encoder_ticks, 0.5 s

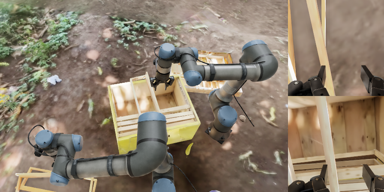R joints -41 -78 -98 -92 88 88, 374 -88 352, 6 0 -100, -63 -77 -4, 56. L joints -48 -100 -100 -68 85 5, 516 552 185, 9 -4 -100, 58 -81 8, 57. Camera -124 580 1349, 42 -44 -79, -73 -69 0
1584,1166,931,1003,3045,3046,56,1496,914,911,1274,3018,2102,57

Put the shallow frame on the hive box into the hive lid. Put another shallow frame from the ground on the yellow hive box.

1624,1131,933,1035,3041,3012,56,1551,792,961,1340,3014,2048,56
